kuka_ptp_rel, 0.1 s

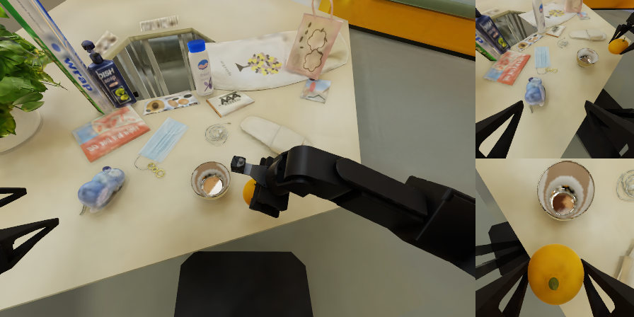R joints -28 30 62 -116 -41 7 78, 385 -23 98, 9 38 -92, 97 -26 -2, 76. L joints -51 -41 50 120 62 -42 -45, 312 382 216, 65 -41 -64, -53 -85 -1, 99. Torso joints 52. Base. Camera 219 23 549, 50 0 -86, 0 -100 0

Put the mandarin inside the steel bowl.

R: PTP_REL {A1 -3.12, A2 -2.87, A3 2.57, A4 2.36, A5 -0.11, A6 -1.39, A7 -0.11}
R: GRIP(71.7)
SET_base({forward 0.0, left 0.0, turn_left -0.04})
